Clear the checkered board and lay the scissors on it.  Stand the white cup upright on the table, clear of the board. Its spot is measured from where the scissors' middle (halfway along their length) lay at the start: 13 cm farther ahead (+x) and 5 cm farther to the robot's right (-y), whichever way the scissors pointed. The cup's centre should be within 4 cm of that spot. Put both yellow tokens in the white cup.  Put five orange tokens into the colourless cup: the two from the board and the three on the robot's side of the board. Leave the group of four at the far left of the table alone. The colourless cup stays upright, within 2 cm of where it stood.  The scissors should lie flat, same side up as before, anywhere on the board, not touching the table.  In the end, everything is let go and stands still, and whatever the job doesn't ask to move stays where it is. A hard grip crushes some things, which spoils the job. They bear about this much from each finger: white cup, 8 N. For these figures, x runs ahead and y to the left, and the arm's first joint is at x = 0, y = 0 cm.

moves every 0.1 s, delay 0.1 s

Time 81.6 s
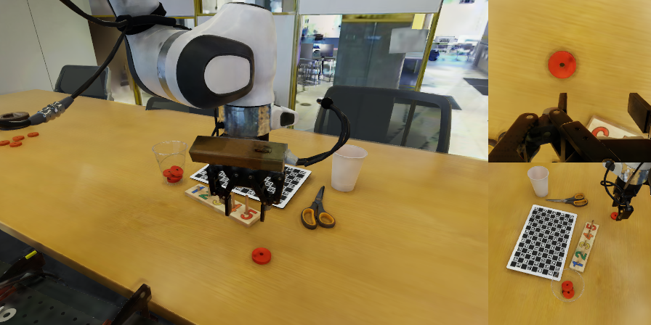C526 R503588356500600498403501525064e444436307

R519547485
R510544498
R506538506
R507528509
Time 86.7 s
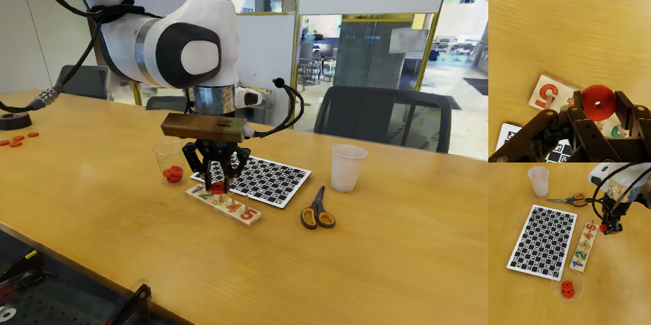C526 R485582379500600501403499523037e437435310

R456468565
R456469566
R456474567
R455479569
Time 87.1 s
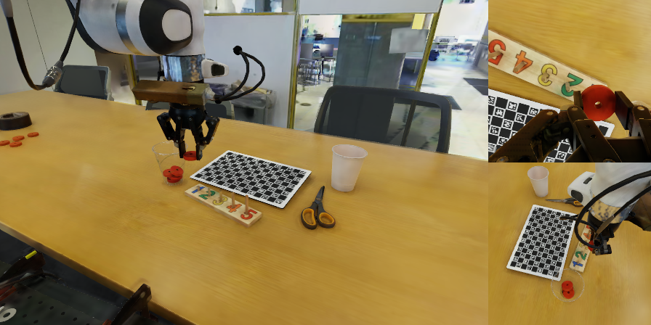C526 R466570401499600502403499522037e432435312

R459493566497501499490
R463506564497501499490
R476529550496500499490
R486547538496500499490
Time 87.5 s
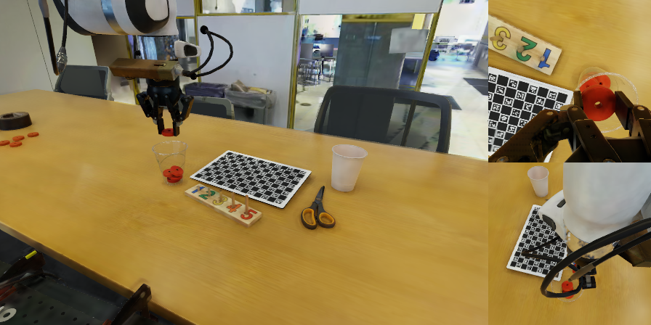C526 R453566416499600503403498523037e429437317

R498556524496500499490
R505557517
R508547515
R508537513
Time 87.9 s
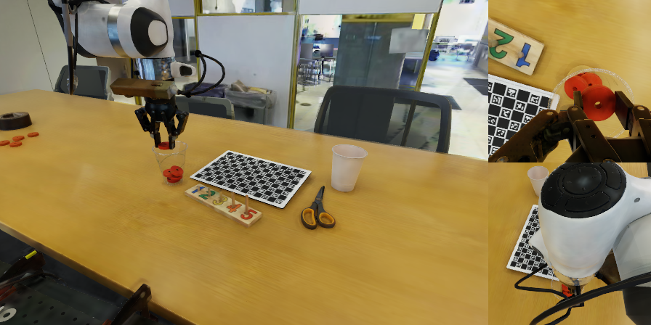C526 R449579421498600499403499523037e431443327

R508526512
R508518512
R507513511
R507510510
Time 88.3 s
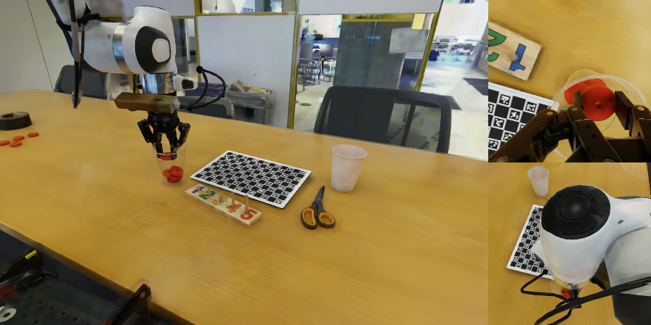C526 R449585422498600499403498523037e432446332

R507508510
R507508510
R507508509
R507509509
R506508508
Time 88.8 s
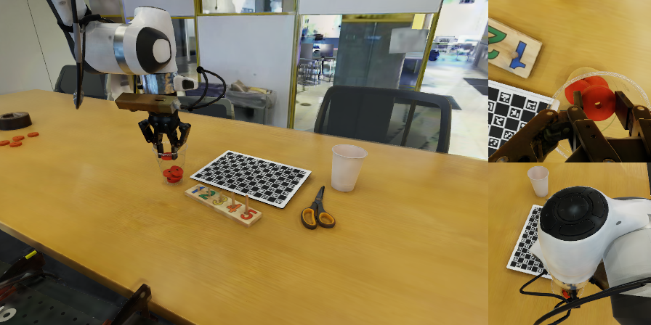C526 R450585423499600499403499523037e432446332

R504507506
R503504503
R501501501
hold
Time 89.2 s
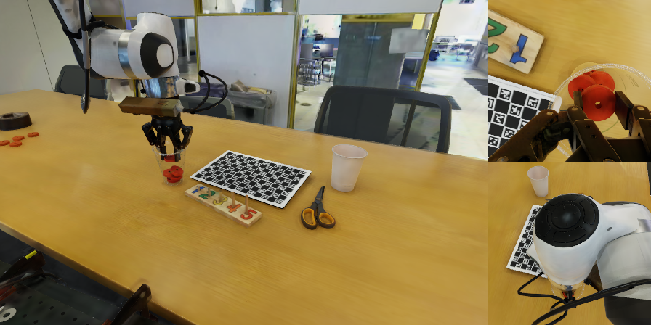C526 R451588424500600499403500523037e433448334

R499497499
R499497499
R498498498
R498498498
R498498498
R498498498
R499498498
R499498498
R500498498
R500498497
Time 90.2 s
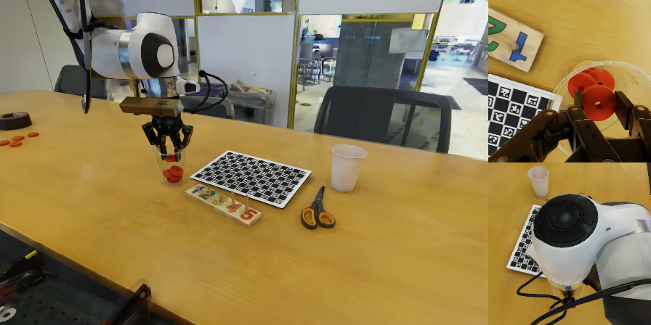C526 R451588425500600500403500523037e433448334

R500499497
R499500497
R499500497
R499500497
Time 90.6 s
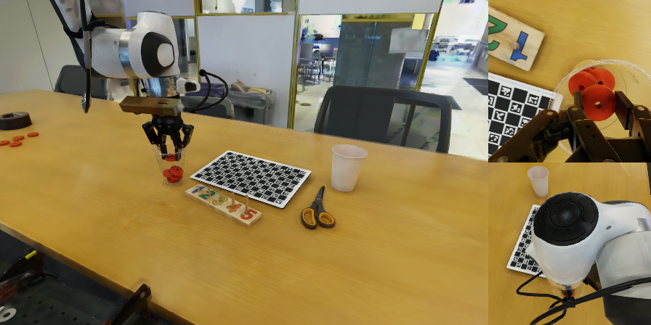C526 R451587425500600500403500523037e433448334

R499500498
hold
hold
hold
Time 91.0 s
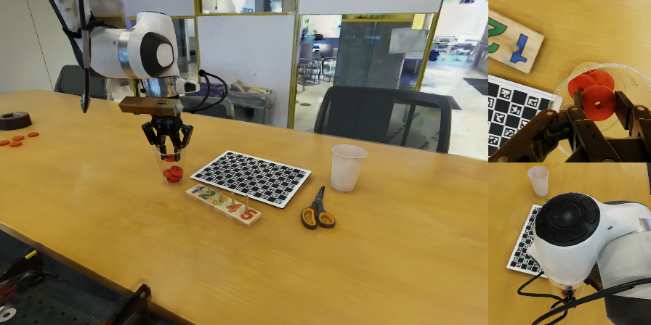C526 R451587424500600499403500523037e433448334

hold
R500500500500500500514
R500500500500500500505
R500500500500500500505
hold
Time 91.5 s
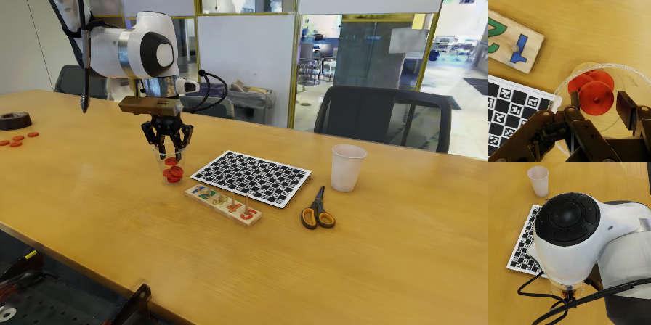C526 R451587424500600499403500523042e433448334

R500493500
R500486500
R500468500
R500453498
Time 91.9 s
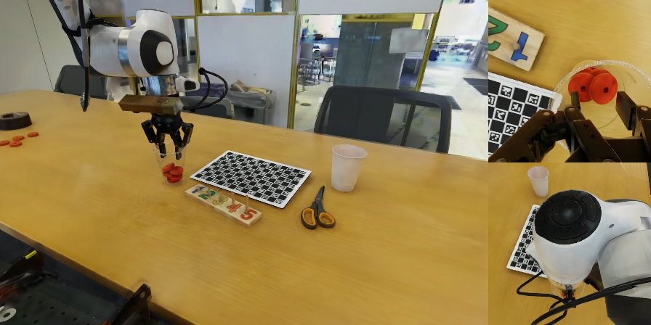C526 R451586425500600500403500523042e433447333

R507448495499500500530
R514449492499500501530
R532469486499501501527
R547489480499500501518
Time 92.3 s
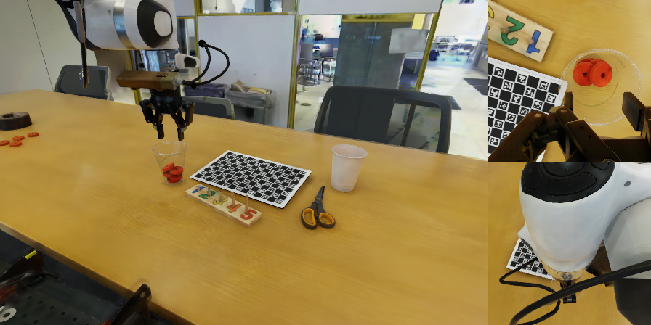C526 R454571424501600500403501524058e432442326

R564509475499499502509
R574520471
R578525472500499502500
R579526477
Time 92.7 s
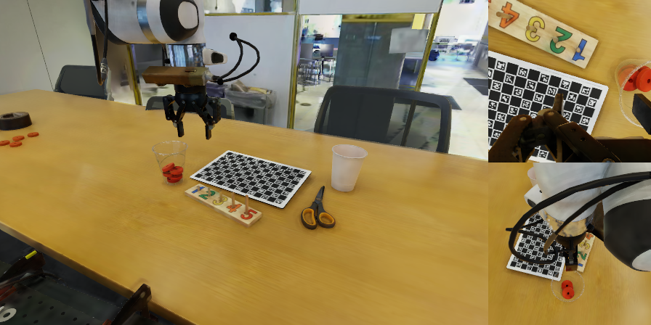C526 R476571414501600498403502525072e437441323

R578528481502500502500
R578528484
R580528488
R583528490503499501500
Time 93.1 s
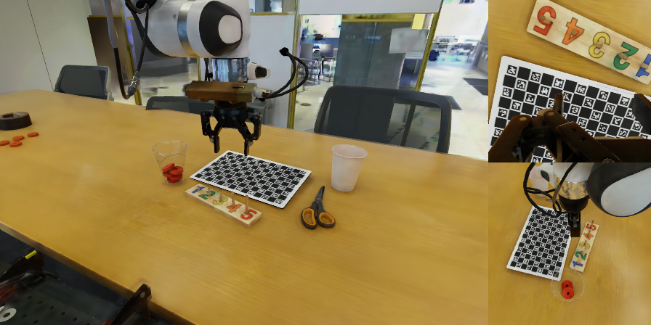C526 R497576404501600497404501527072e444444323

R585528491
R587529491
R587530491
R587530491502499501500
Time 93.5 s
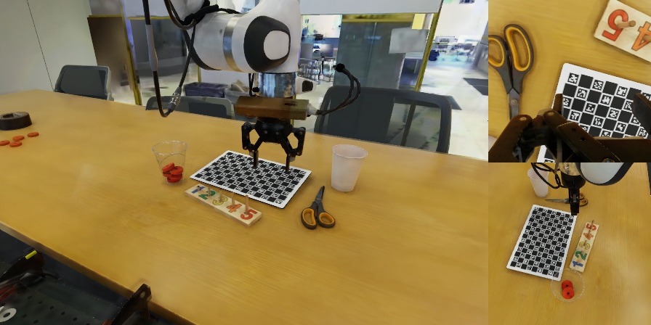C526 R521582395501600498404501528072e454449324

R575536494
R564542497
R542547504
R525549509501498502500
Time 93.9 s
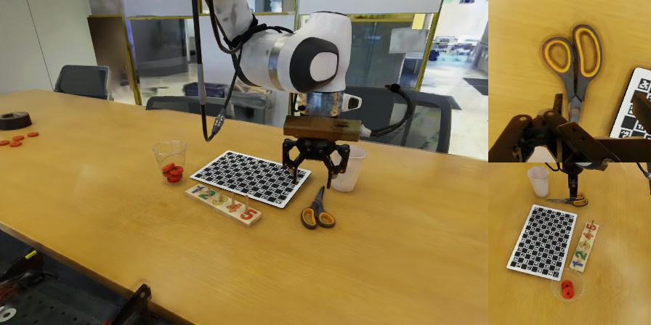C526 R542590389501600499404502529072e465458326

R513543513501498502500
R508535515502498501500
R508525515503498500500
R509519514503498499500
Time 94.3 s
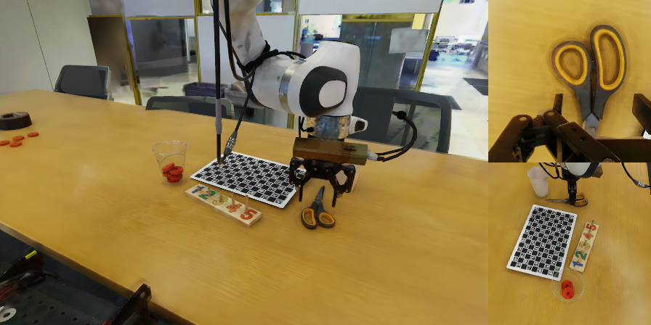C526 R545601388499600497404500530072e470466329

R509513513503498499500
R508510512503498499500
R507509512503498500500
R507509511503498500500
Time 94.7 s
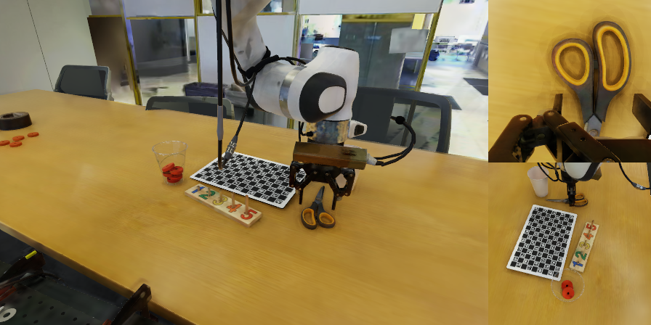C526 R545602389499600497404500530072e470468329

R507509511503498500500
R506509511502497500500
R506509509
R505507507
R503504504
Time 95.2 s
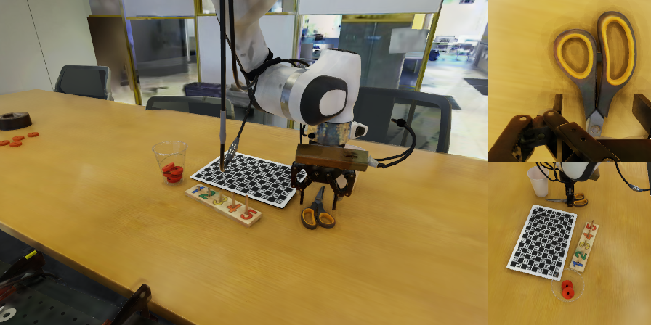C526 R546604391499600499404499528072e471470330

R502501502
hold
R500497499
R499497498
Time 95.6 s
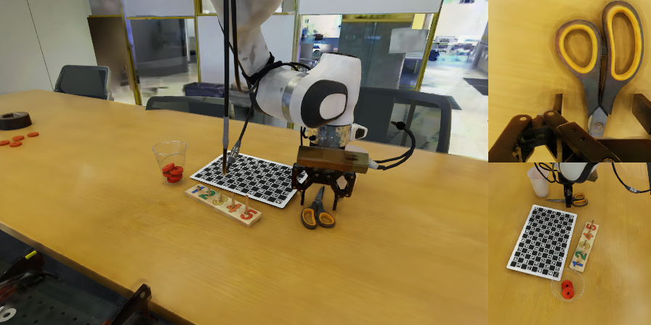C526 R547605392499600500404500527072e472472331

R499498497
R498498497
R498498497
R498498498
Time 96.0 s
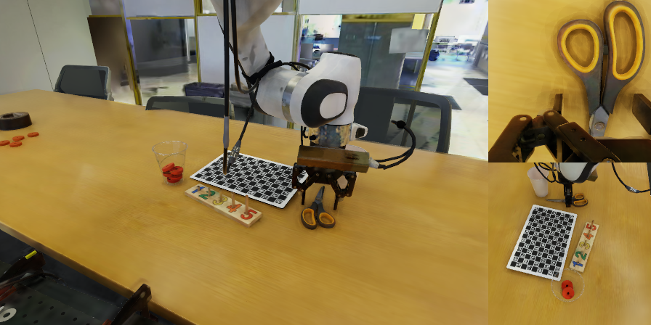C526 R547605392500600499404500527072e471471331

R497498498
R497498498
R497498498
R497498498
R497498498
R497498498
R498499498
R498499499
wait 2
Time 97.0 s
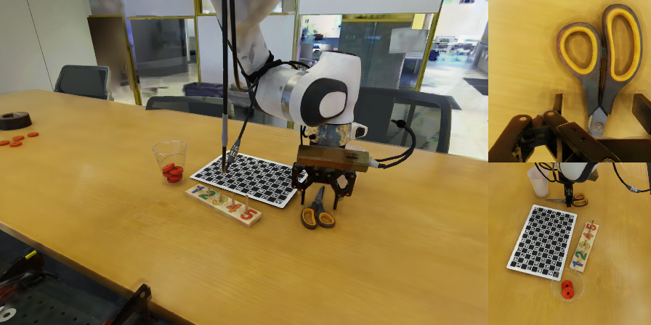C526 R547604391500600499404500527072e471471331

hold
hold
R500501500500501500460
R500501500500501500460
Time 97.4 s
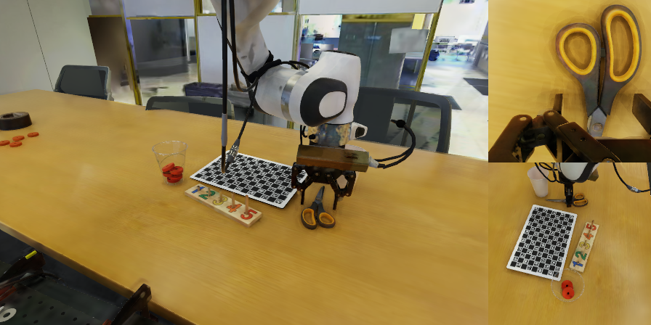C526 R547604391500600499404500527070e471471331

R500501500500501500460
R500500500500501500460
R501500500500500500460
R501500500500500500460
